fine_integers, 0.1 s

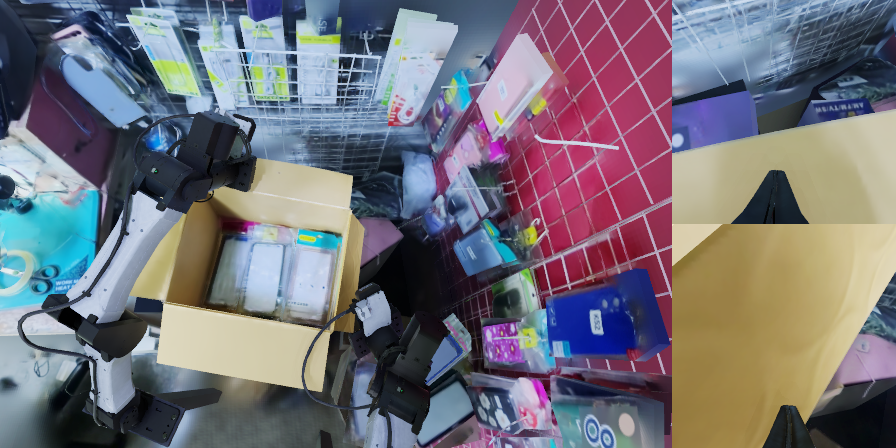R 353 -159 214, 54 62 -56, 75 -66 -1, 0. L 533 157 294, 64 4 -77, 5 -100 -1, 0. Camera 205 -137 963, 37 9 -92, 34 -94 4
35283,-15860,21405,-22609,-10162,-11873,0,53267,15660,29373,-29322,-615,-10579,0

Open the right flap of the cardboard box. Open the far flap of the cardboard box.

35133,-15894,21400,-22648,-10129,-11814,0,53246,15664,29378,-29327,-614,-10557,0
